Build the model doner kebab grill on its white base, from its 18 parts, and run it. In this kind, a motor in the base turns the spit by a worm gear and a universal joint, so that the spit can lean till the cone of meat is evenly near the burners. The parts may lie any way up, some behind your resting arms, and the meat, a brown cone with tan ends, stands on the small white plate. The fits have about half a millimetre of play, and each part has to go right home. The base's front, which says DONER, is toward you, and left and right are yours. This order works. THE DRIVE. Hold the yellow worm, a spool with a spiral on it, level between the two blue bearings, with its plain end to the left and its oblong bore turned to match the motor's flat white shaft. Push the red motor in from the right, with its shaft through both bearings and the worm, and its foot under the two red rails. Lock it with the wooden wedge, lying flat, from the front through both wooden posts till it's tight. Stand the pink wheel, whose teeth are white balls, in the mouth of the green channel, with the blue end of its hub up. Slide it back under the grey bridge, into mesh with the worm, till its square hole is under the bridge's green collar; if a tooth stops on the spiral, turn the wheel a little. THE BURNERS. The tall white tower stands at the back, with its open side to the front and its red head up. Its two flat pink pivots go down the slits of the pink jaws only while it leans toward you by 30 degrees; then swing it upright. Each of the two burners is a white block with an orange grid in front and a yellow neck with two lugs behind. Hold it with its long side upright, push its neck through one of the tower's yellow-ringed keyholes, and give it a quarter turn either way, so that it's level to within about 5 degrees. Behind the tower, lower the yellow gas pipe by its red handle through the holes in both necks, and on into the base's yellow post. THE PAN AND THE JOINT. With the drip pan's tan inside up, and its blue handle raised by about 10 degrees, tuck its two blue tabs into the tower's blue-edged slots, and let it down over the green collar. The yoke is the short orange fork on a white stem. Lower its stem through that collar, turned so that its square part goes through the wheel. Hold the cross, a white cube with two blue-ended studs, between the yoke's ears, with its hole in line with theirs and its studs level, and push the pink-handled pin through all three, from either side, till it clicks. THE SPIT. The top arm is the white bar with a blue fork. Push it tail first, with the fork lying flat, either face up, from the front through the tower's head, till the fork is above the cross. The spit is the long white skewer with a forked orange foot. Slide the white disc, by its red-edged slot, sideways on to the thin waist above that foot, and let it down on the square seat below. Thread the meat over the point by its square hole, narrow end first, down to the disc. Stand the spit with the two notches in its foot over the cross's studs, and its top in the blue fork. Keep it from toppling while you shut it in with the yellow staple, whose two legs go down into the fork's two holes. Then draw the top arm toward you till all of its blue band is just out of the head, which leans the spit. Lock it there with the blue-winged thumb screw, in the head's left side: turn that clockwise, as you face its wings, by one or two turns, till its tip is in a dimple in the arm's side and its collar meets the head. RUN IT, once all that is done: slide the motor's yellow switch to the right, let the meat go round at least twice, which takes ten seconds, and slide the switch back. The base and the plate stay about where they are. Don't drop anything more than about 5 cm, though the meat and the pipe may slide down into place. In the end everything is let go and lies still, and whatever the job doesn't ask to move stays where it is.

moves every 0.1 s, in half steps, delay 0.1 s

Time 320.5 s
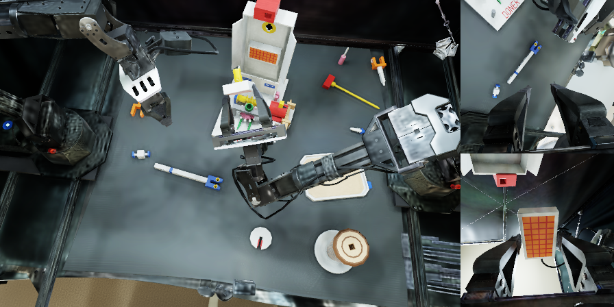C567 R505633344482454587404529496050 L468642327537590477542462417027

R525510568472528522490 L460536539544512492500
R527514567472528522490 L463532540543512490500
R525516563472528522490 L469530540540512489500
R524518559472526524490 L475526538538514487500
R526520559472526524490 L480524536535512490500
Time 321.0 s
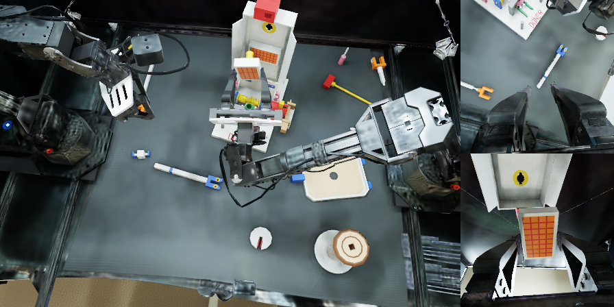C567 R510636358507473596402515512050 L459646335545589502532486406027

R527520561472526524490 L487520530533512491500
R527520561474524523490 L494516519521508495500
R523518558478520522490 L499514509510504499500
R517512543482514516490 L501516504505500503500
R513504540491508509490 L501516502504500505500
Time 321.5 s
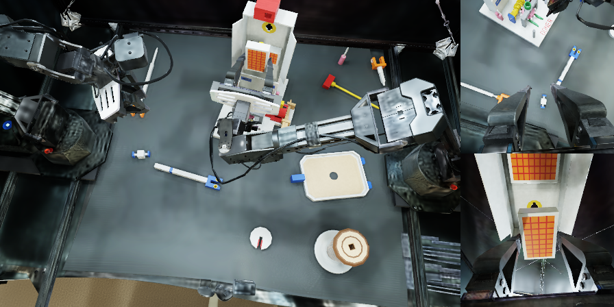C567 R516640369527494596404503527050 L456646340553584512526498403027

R509498533496502508490 L503514501504502505500
R509496533 L503514501504502505500
R510494528 L502514499
R511492526 L502508499
R511488520 L502504499
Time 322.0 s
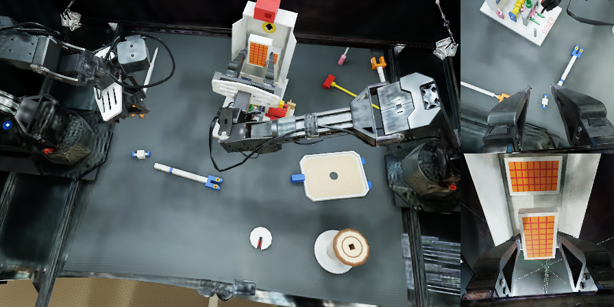C567 R517643374529498596404502529050 L457648340551585513526500403027

R511484520
R511482520
R511480520
R510480518
R508478512
